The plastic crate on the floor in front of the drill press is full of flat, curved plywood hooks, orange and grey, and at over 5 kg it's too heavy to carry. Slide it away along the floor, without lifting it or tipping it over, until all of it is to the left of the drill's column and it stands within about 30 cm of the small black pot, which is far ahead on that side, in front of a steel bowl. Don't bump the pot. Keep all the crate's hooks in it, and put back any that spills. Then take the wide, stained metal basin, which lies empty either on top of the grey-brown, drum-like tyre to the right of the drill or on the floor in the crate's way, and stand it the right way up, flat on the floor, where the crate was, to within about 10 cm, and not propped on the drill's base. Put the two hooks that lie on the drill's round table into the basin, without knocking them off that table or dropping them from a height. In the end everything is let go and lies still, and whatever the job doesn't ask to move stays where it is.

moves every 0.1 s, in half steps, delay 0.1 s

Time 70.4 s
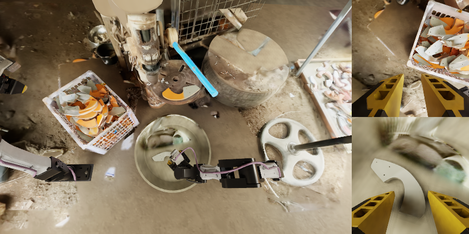C570 R509729272447567552570501571065 L342642338517593532590499457033

R508504501
R506502501
R504502502
R504502502
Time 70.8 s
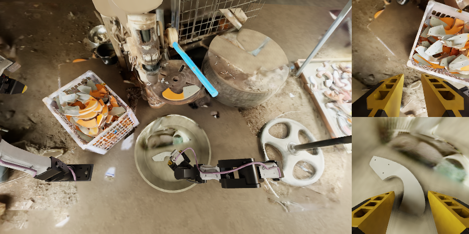C570 R510730271447568551570500572065 L342642338517593532590499457033

R504500502
R504500502
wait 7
R499452508498498498500
R499404514498494498500
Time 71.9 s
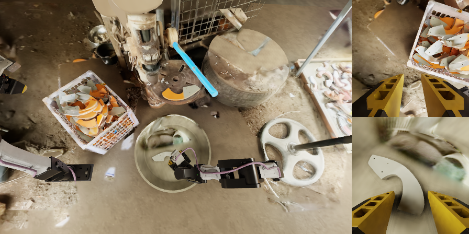C570 R510730271448568551570500572065 L342642338517593532590499457033

R496360528494488495500
R481326538492482501500
R484326549490478499500
R504348549491472491500
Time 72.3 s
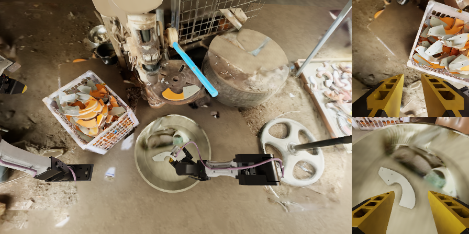C570 R511716275448570549567498574065 L342642338517593532590499457033

R520370544489464483500
R525374540489460483500
R523366540491458487505
R521352540493458493505
